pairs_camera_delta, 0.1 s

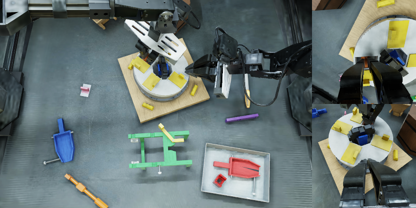R 88 -89 715, -88 -1 48, 18 -93 31, 1. L -24 -124 714, -15 26 96, 80 60 -4, 5. Camera 722, 0 -33 -94

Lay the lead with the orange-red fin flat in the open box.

R: position x=+6 y=+4 z=+12 rotation rx=-0.3 ry=+2.2 rz=-0.3 grip=+1 | L: grip=+15
